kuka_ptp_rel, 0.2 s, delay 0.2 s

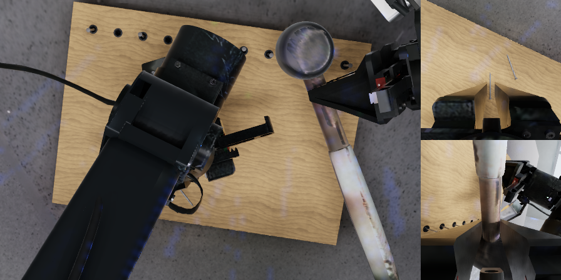R joints 3 136 96 -62 -61 -19, 390 -78 119, -17 87 -47, -13 45 88, 20. L joints -28 134 91 -60 12 -42, 308 48 45, -31 -8 -95, -27 96 0, 9. Camera 428 4 708, -14 5 -99, -2 -100 -5

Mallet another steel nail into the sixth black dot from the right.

R: GRIP(0.0)
L: PTP_REL {A1 0.10, A2 0.14, A3 -0.27, A4 0.70, A5 0.26, A6 0.15}
L: GRIP(0.0)
